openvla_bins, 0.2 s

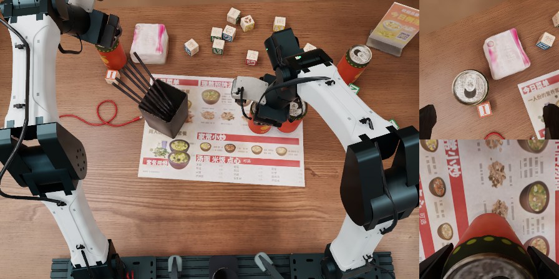R 122 -71 859, -26 25 93, 17 -94 30, 64. L -248 -259 803, 22 -20 95, 92 36 -14, 92. Camera 888, 0 -32 -95

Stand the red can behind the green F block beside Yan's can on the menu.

128 128 128 128 128 128 135 116 143 159 125 126 126 255
